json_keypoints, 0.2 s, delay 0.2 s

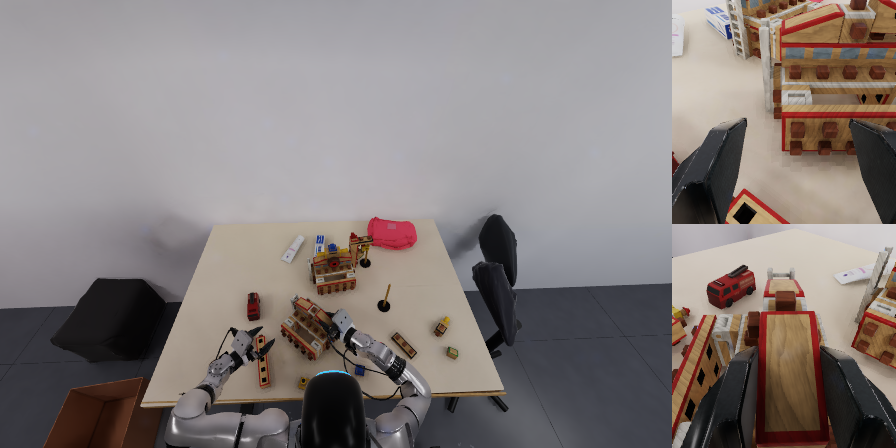R 330 34 144, 59 78 -22, 80 -61 0, 31. L 275 222 131, 76 -60 -26, -62 -79 0, 58. Camera -61 -8 1004, 70 1 -72, 2 -100 1
{"right": {"points": [259.6, -59.5, 171.3, 310.1, 49.0, 144.4, 350.8, 18.1, 144.4]}, "left": {"points": [183.9, 293.7, 162.2, 251.0, 191.4, 131.5, 299.1, 252.8, 131.2]}}

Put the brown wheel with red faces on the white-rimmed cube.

{"right": {"points": [259.2, -59.5, 163.4, 321.5, 39.1, 133.4, 337.4, 27.0, 133.3]}, "left": {"points": [183.8, 293.6, 162.2, 250.7, 191.0, 131.5, 299.4, 253.1, 131.2]}}
